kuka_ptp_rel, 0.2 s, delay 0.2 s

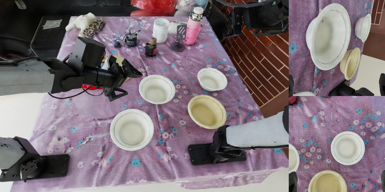R joints -12 77 99 -83 -7 -12, 277 -350 308, 49 2 -87, 2 -100 -1, 98. L joints -44 82 46 -3 24 -73, 235 -12 135, 23 -78 -58, 18 -55 81, 98. Camera -101 -13 561, 55 -8 -83, -8 -100 5

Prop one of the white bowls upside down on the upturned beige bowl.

L: PTP_REL {A1 -0.66, A2 2.63, A3 0.52, A4 1.94, A5 -0.63, A6 -0.69}
L: GRIP(97.9)
